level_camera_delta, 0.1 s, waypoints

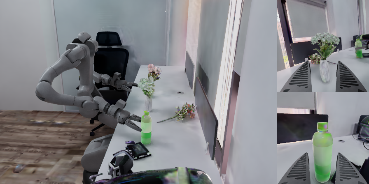R 29 698 1315, 87 26 -42, -43 1 -90, 91. L -35 644 1865, 78 2 -63, -63 14 -77, 88. Camera 809, 0 34 94, 100 0 0

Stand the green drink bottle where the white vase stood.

R522504490500500499499 L500500501500501501501
